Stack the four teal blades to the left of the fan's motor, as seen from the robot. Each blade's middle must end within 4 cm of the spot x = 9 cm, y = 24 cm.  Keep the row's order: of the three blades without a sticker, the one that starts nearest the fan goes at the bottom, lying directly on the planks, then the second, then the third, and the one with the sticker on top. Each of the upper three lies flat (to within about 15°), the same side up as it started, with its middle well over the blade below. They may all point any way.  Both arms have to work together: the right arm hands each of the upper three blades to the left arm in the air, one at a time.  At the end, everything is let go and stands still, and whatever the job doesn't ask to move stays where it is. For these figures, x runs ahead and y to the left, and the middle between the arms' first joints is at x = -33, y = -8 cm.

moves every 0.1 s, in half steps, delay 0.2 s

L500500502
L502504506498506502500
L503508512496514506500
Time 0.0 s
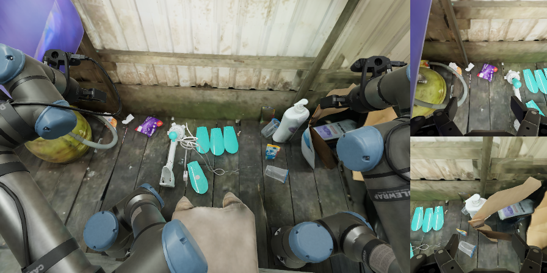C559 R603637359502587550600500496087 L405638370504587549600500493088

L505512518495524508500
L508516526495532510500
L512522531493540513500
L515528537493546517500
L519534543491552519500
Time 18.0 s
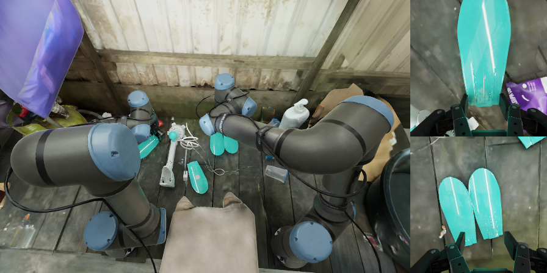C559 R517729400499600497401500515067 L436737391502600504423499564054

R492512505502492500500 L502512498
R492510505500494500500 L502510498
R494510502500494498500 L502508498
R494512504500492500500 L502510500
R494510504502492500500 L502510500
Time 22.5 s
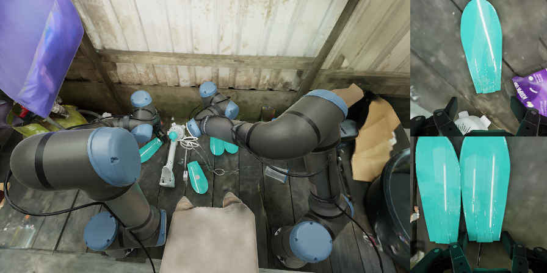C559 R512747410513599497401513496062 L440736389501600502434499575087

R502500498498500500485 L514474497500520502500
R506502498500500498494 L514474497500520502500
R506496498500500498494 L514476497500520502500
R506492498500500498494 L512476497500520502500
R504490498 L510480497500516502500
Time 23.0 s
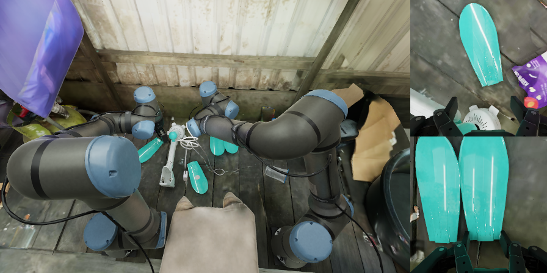C559 R512746410513599497401513496053 L443730388500600500446500584087

R498480498498508504490 L512476497498516502500
R494472496499516508490 L516474497498520502500
R492466495497522510490 L518470499498520502500
R491468493499522510490 L518472497500518502500
R491470493497522510490 L518470499500514502500
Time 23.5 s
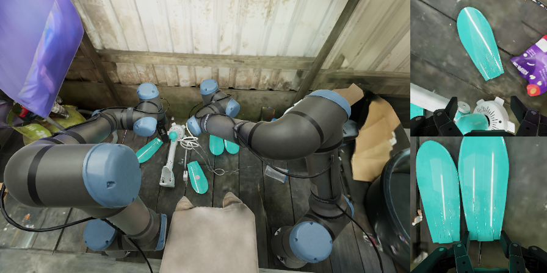C559 R511743408509599494401510503053 L447725386498600499460500592087

R491470493499522510490 L518470499500514502500
R498480496498514506490 L510480503500508502500
R500488500500506502490 L504490502
R504498502
hold
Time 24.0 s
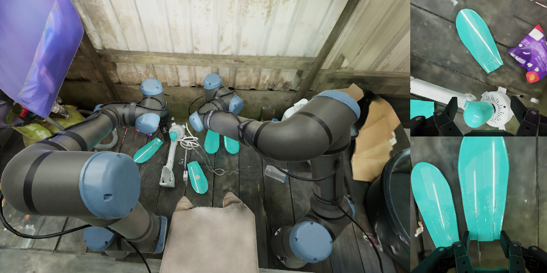C559 R510738407503600492401504516053 L450721386497600499468500595087

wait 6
R493492492498512502490 L504494502
R489486487496522504490 L508490501
R485484483496534506490 L510488499
R485486485494536506490 L510490499500502500500
R485490485494538506490 L508488499
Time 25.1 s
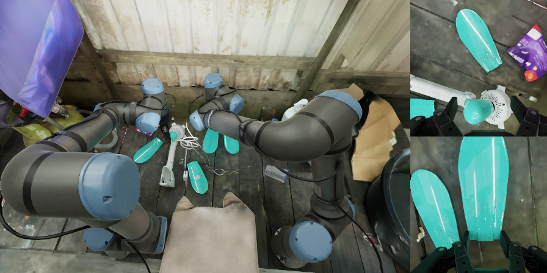C559 R509737406501600491403503524053 L451720386497600499468500595087

R485492483495538508490 L510488499500504500500
R485492485495538508490 L510488499
R487494485495540508490 L510490499500504502500
R487494487493540509490 L508488499500504502500
R485494487493538509490 L508488499500504502500
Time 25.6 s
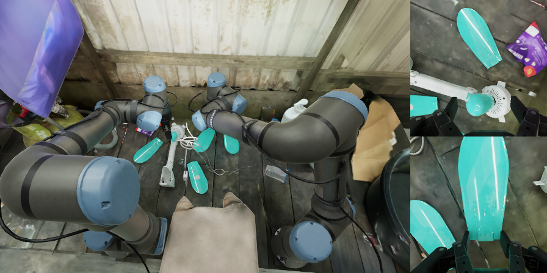C559 R506735403492599487414500551053 L453717386497600499470500595087

R485494487491536511490 L510488499498504500500
R485492487491536511490 L510488499498504500500
R487490487489536515490 L510488499
R485488489489536517490 L510490499500504500500
R485488489489534517490 L510490501
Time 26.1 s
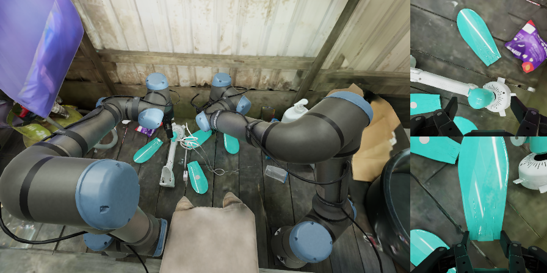C559 R503733400480597485433498574053 L455714386496600499472500596087

R485488491489534515490 L510490501500506500500
R485486493489536513490 L510488499
R485488493487538513490 L512486499498506500500
R485488493489534509490 L512486499498506502500
R487488493490528507490 L512486501
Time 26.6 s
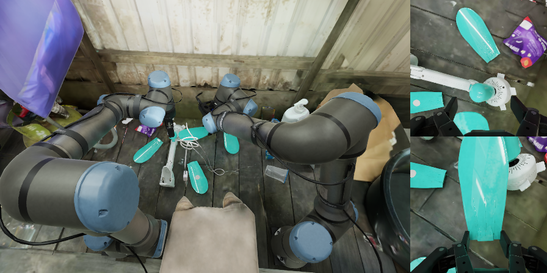C559 R499730398464592485459499591053 L457711386496600499476500597087

R487486493494520504490 L510490499
R485486491496516504490 L510488499500502500500
R485488489498512502490 L512488499
R485488489498510502490 L512486499
R487488489498506502490 L512486501
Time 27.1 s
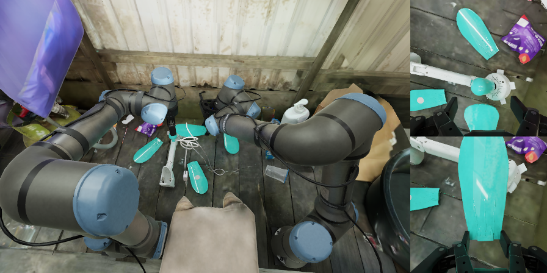C559 R497728396458590486474503597053 L460708387495600499478500598087

R487488491498506502490 L510486499
R487488489 L512486499
R487488489 L512488499
R487486489 L512486501500502500500
R487488489 L512486501
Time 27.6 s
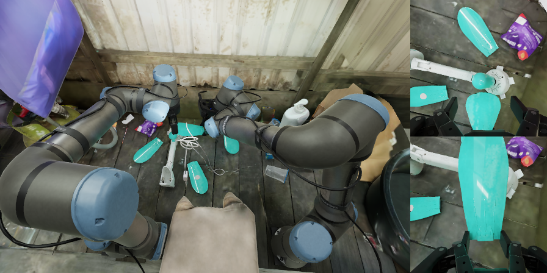C559 R494725394456589488479503598053 L463705387495600499479500598087

R491492493 L508492499
R496496496 L504496500
L500502498
hold
R496490500
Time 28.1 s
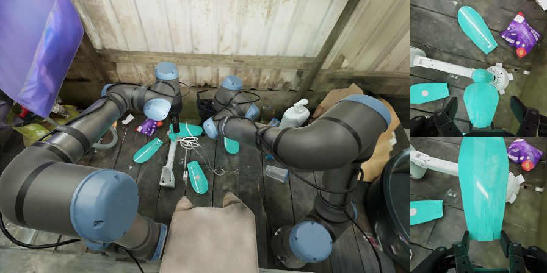C559 R492724393456589487479504598053 L464703387495600499479499598087

R492482501498500500490
R490474501
R488472501496498500490
R490472501496498500490
R488472501494498502490
R490476501
R490474501
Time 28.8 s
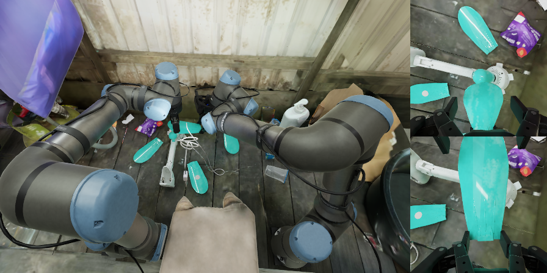C559 R491718393456589485479506597053 L464703387495600499479500598087

R492474501
R490472499
R492482499
R494492500
hold
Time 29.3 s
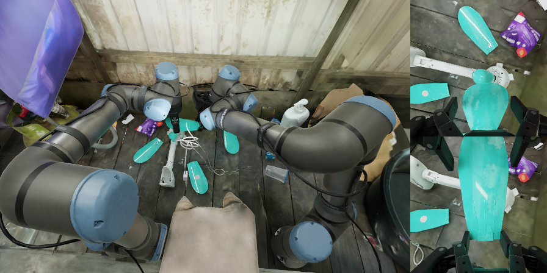C559 R489713393456588484478507597053 L464703387495600499479500598087

hold
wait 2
L500500500500500500460
L500500500500500500460
L500500500500500500460
L500500498498500500460
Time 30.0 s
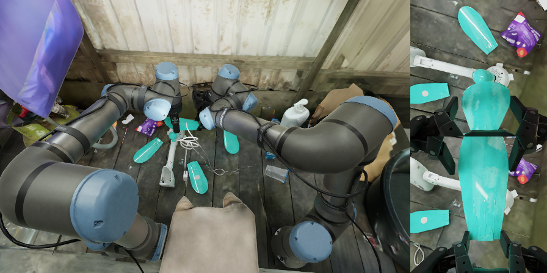C559 R488712393456588484478507597053 L464703387495600499479499598081

L500500498498500500460
L500500500498500500460
hold
hold
hold
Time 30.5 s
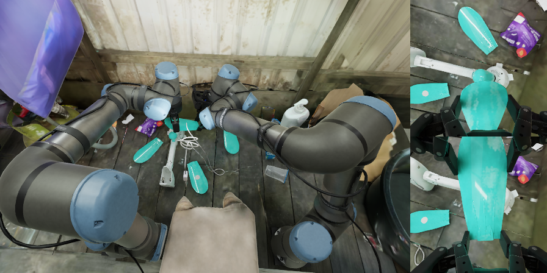C559 R488712393456588484478507597053 L464703387494600499479500598075

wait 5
R500500500502500500515
R500500500502500500515
R500500500500500500515
R502498498498500500506
hold
hold
